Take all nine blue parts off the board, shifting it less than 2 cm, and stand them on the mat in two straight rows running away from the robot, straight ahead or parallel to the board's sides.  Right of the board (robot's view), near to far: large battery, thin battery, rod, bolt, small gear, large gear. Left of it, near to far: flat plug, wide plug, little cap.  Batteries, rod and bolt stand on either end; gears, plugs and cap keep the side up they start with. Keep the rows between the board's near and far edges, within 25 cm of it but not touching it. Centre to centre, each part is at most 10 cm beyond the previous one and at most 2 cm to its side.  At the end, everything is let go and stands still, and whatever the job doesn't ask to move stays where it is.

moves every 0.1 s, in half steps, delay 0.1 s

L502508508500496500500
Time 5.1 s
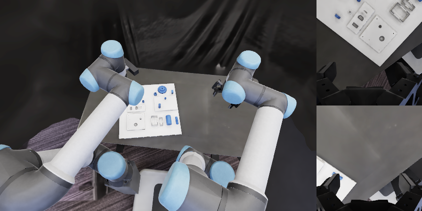C561 R582696365498600500568501427085 L458696374498600498569500428085

L508528532500486500500
L513560564500472500500
L512596591500460500500
L507628604500450500500
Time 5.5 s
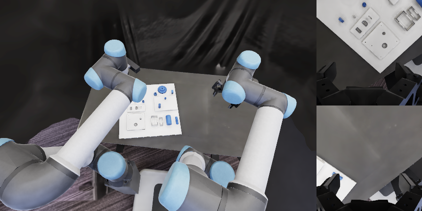C561 R582696365498600500568501427085 L460702382498600499577501436085

L497652606500442500500
L487666600501438498500
L475670587501438498500
L468664567500444500500
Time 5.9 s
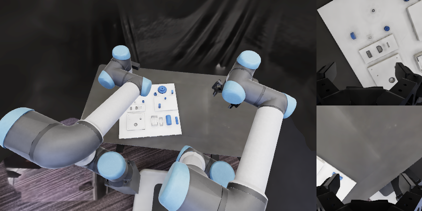C561 R582696365498600500568501427085 L459728401499600500594501466085

L465646547498450499500
L467618527498462499500
L477576513498474499500
L488538500499488502500
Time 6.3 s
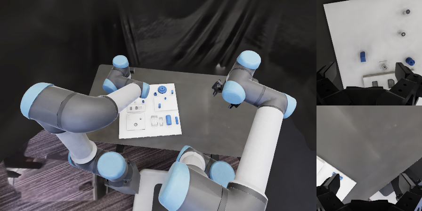C561 R582696365498600500568501427085 L454752411500600501600500495085

L496512495
L497506494
L497504494
L497504494
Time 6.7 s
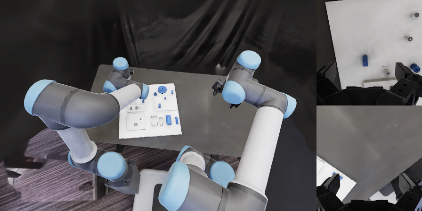C561 R582696365498600500568501427085 L453755411500600501600500498085

L497504494
L497504496
hold
hold
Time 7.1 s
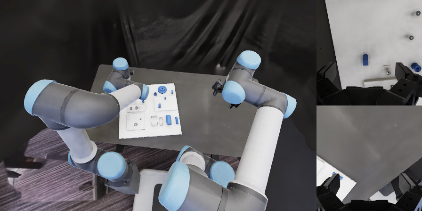C561 R582696365498600500568501427085 L453755410500600500600500498085

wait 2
L499510497500496500460
L498518495500492500460
L498526495500492500460
L500526496500494500460
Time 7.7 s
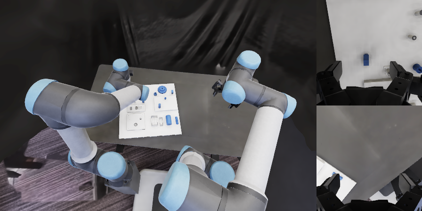C561 R582696365498600500568501427085 L453757410500600500600500501061

L501518498500496500473
L501518498500498500481
L502518501500500500494
L502520501
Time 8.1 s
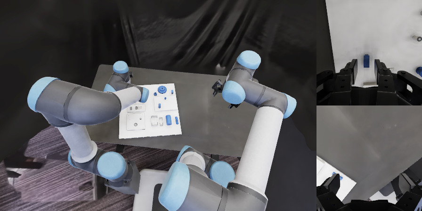C561 R582696365498600500568501427085 L453761409500600500600500504026

L502516501
L502516501
L502512501
L502508501
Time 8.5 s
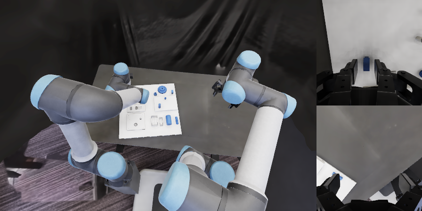C561 R582696365498600500568501427085 L453764409500600500600500503026

L500504500
L502504501
hold
hold
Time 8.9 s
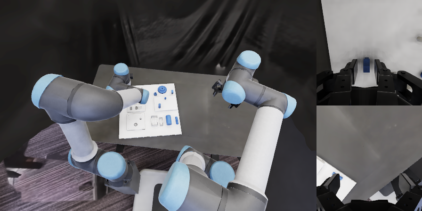C561 R582696365498600500568501427085 L453765409500600500600500503026

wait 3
L500500500500500500474
L500500500500500500474
L500500500500500500474
L500500500500500500490
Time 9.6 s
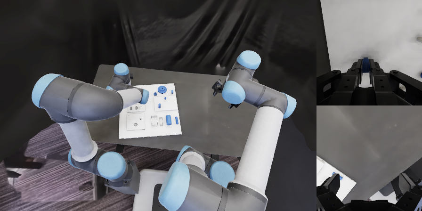C561 R582696365498600500568501427085 L453765409500600500600500503010

L500488500500500500491
L500476500500500500491
L500466500500500500491
L502466501
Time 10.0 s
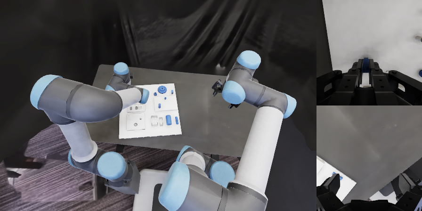C561 R582696365498600500568501427085 L453763409499600500600501503009

L501476503
L501488503
L501496503
L499496502
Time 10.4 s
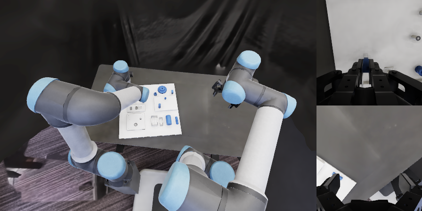C561 R582696365498600500568501427085 L453759409499600500600501503009

L499496502
L500496500
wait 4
L467500468500498500491
L399502397500494500491
L347508325500490500491
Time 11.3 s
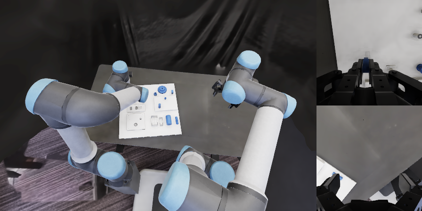C561 R582696365498600500568501427085 L449759406499600500600501504009

L365510331500490500491
L432508404
L482502474
hold
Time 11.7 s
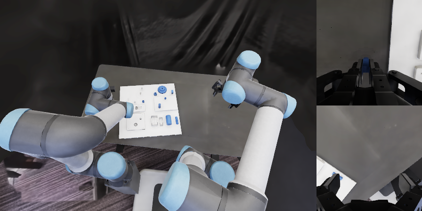C561 R582696365498600500568501427085 L430760382499600500600501509009

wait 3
L498510499
L498516499
L499522497
L501522498
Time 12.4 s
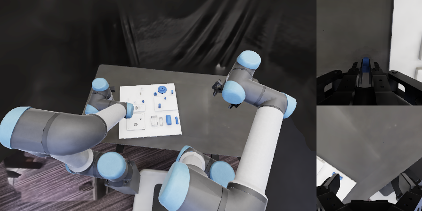C561 R582696365498600500568501427085 L430762382499600500600501509009

L501522498
L501520498
L499514497
L499510497
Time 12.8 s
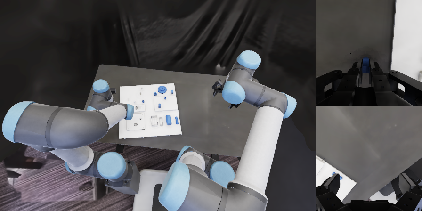C561 R582696365498600500568501427085 L430765382500600500600500509009

L501506498
L501504498
hold
hold
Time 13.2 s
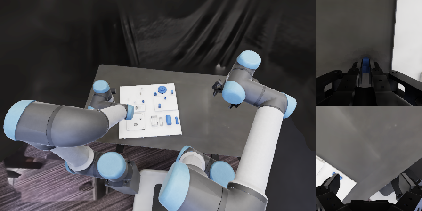C561 R582696365498600500568501427085 L430766382499600500600501509009

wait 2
L501500498500500500517
L500500500500500500517
L500490500500500500517
L500480500500500500508
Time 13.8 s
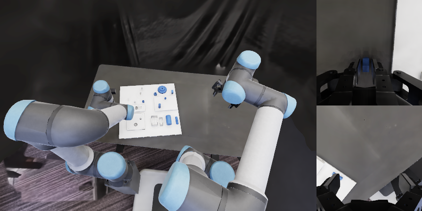C561 R582696365498600500568501427085 L430766382499600500600501509022

L500472500
L501472503
L500470504
L500468504
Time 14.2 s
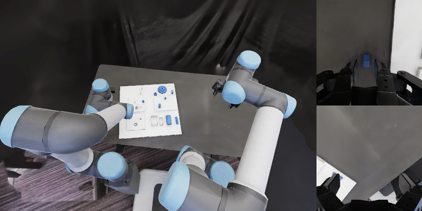C561 R582696365498600500568501427085 L430762381499600499600501509026

L501478503
L501488503
L501496503
L501496503
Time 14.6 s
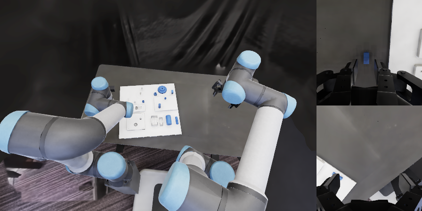C561 R582696365498600500568501427085 L430759382499600499600501509026

L501496503
L501496503
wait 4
L515498518
L557490563
L622484619
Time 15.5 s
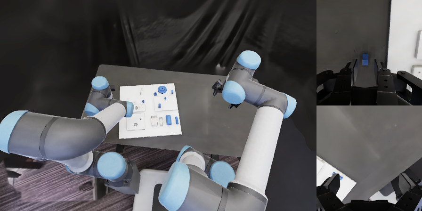C561 R582696365498600500568501427085 L432758384499600500600501509026

L695480661
L760486671
L685494608
L708504586
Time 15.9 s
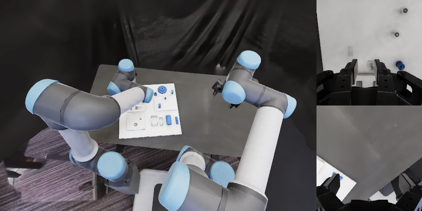C561 R582696365498600500568501427085 L466755411500600500600500509026

L741510568
L715508560
L694512528
L671514511
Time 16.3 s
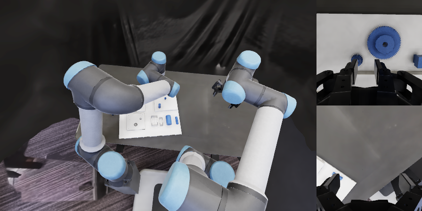C561 R582696365498600500568501427085 L504756422499600500600501509026

L678516508
L578512499
L517508498
L498504499
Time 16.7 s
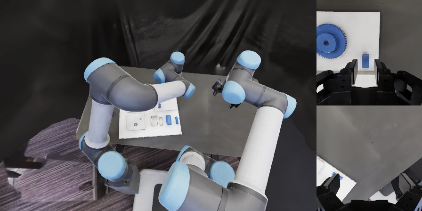C561 R582696365498600500568501427085 L527757424500600500600500509026

L498504499
L498504499
L498504499
L498504499
L498504499
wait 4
L498510499500496500500
L498518499500490500500
L498526499500492500500
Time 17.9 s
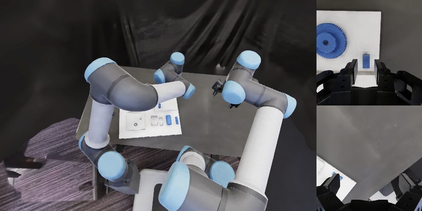C561 R582696365498600500568501427085 L527758424499600500599501510026

L500526500
L500524500
L500520500
L500514500
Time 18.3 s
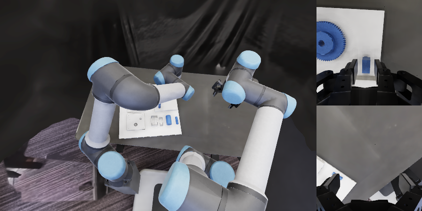C561 R582696365498600500568501427085 L527763424499600500599501513026

L500508500
hold
hold
hold
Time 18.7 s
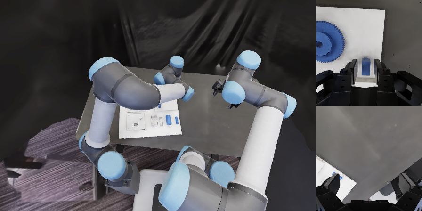C561 R582696365498600500568501427085 L527764424499600500599501513026

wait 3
L500500500500500500474
L500500500500500500474
L500500500500500500475
L500500500500500500489
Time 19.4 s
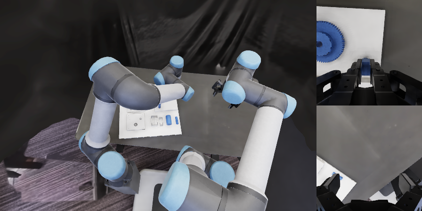C561 R582696365498600500568501427085 L527764424499600500599501513012

L500488500500500500489
L500478500500500500489
L500466500
L502464501
L502460501
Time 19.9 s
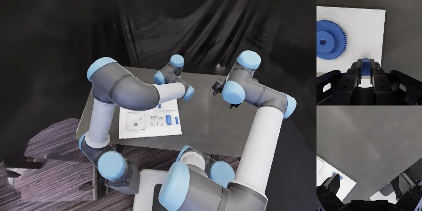C561 R582696365498600500568501427085 L527761423499600499599501513012

L503460504
L503470504
L504482505
L504490502
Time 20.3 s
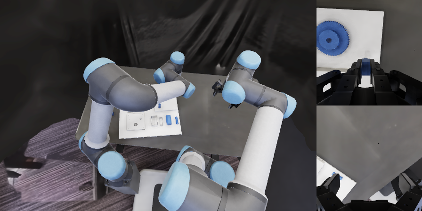C561 R582696365498600500568501427085 L527757423499600499599501513012

L504490502
L504490502
L502492501
L502494501
L502496501
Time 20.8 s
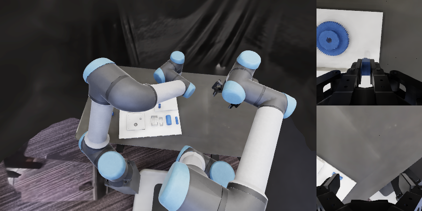C561 R582696365498600500568501427085 L527756423499600500599501513012

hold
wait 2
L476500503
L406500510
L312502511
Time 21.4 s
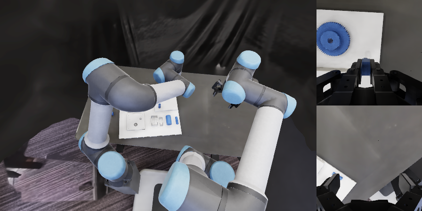C561 R582696365498600500568501427085 L524756424499600500599501513012

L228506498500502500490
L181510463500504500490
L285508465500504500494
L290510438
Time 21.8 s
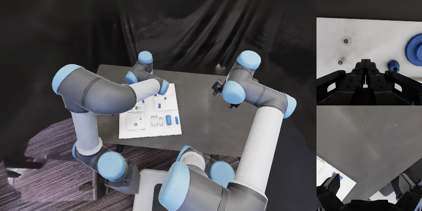C561 R582696365498600500568501427085 L478756422499600500599501511002

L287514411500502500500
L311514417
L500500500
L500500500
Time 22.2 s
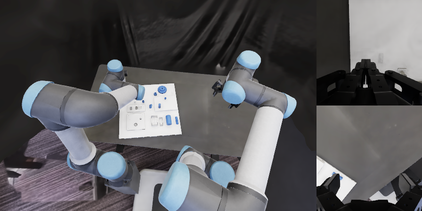C561 R582696365498600500568501427085 L447758410500600500599500510002

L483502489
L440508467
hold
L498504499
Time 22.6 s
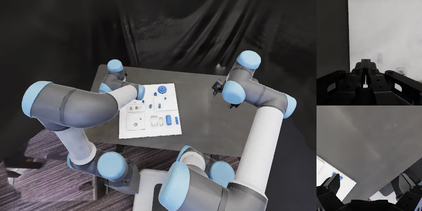C561 R582696365498600500568501427085 L446758409500600500599500510002

L498504499
L510504494506514494534
L521502491513528489534
L530500487517540486534
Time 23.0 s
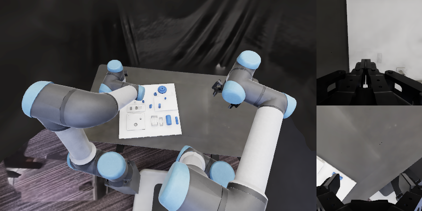C561 R582696365498600500568501427085 L447758409502600502600498506008

L530498487518540487521
L530500487517540486508
L531500485518540485500
L533500486518540485500
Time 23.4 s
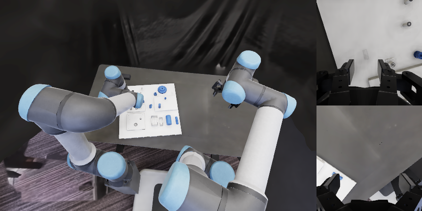C561 R582696365498600500568501427085 L452758407512599511598490480035

L531498485518540485500
L530498487518540485500
L528498486518540485500
L529500484518538485500
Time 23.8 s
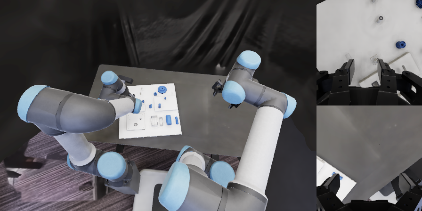C561 R582696365498600500568501427085 L458757404525595517588485455035

L529500484517538486500
L529502484517538486500
L529502484517540486500
L529502484518540485500
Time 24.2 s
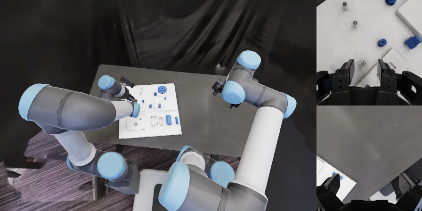C561 R582696365498600500568501427085 L463757402537591520575484436035

L528500486517538486500
L517502489512524491500
L515502490509522491500
L516502488509522491500
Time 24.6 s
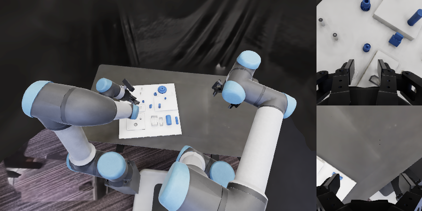C561 R582696365498600500568501427085 L469757400549585519556486419035

L517502489510526490500
L517502489511524492500
L515502490509522491500
L516500491508520493500
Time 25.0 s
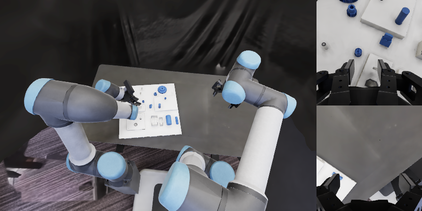C561 R582696365498600500568501427085 L472757398557581517543488410035

L513502493508518493500
L512500495507516495500
L512500495507516495500
L510500494506514494500
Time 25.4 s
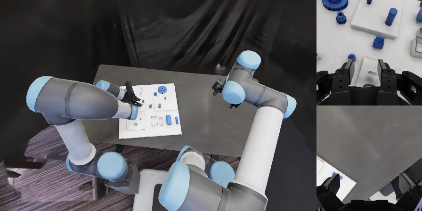C561 R582696365498600500568501427085 L474757397561578514533491406035

L509502496506512494500
L508502498505512496500
L508500498505510496500
L505500498504508497500
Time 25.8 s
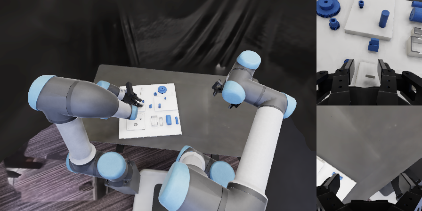C561 R582696365498600500568501427085 L476757396565575511524494403035

L505500498504506497500
L504500497504508497500
L506500497504508497500
L506502497502508496500
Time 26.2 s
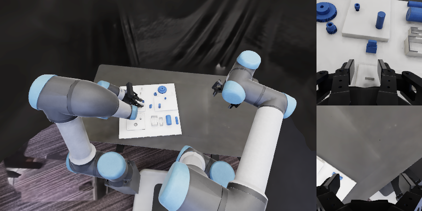C561 R582696365498600500568501427085 L477756396567574510519496402035

L505502498502506496500
L505502498502508496500
L505500498504506497500
L505500498504508497500
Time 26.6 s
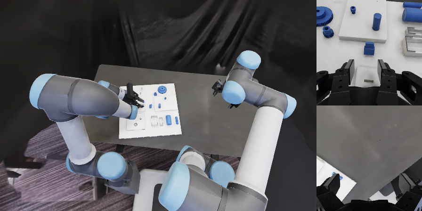C561 R582696365498600500568501427085 L478756395569572508515497401035

L506500497504506497500
L506502497503508499500
L505502496501506498500
L504502497501506498500
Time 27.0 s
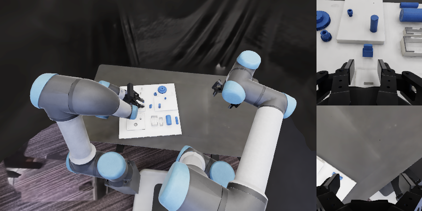C561 R582696365498600500568501427085 L479756395570571507511499401035

hold
hold
hold
hold
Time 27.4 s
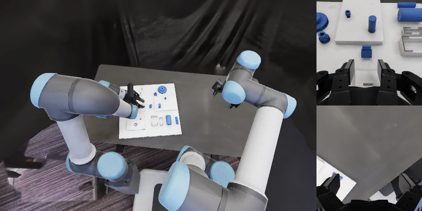C561 R582696365498600500568501427085 L479756394570571506509500400035

L509506500501500494500
L515512501500502487500
L521518503501502482500
L520518502501502482500
L521516503503500481500
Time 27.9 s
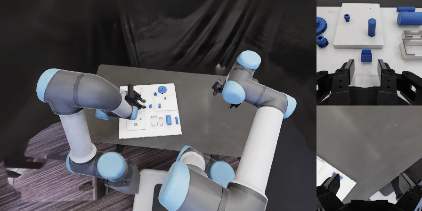C561 R582696365498600500568501427085 L482758395576565506508500400035

L520516502502500480500
L520516502501500482500
L517514502500500484500
L512510502501500489500
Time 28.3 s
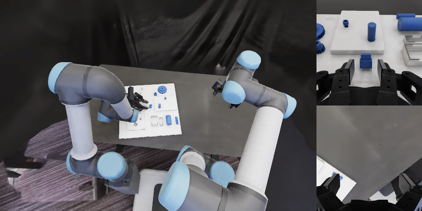C561 R582696365498600500568501427085 L486761395583556506507500400035

L512510502500500491500
L512510502501500494500
L514510503501500494500
L512508502
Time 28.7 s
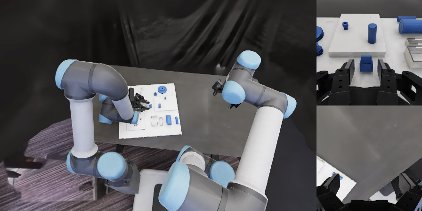C561 R582696365498600500568501427085 L488763395586551506507500400035

L511508501
L509508500
L506506501
L506504501
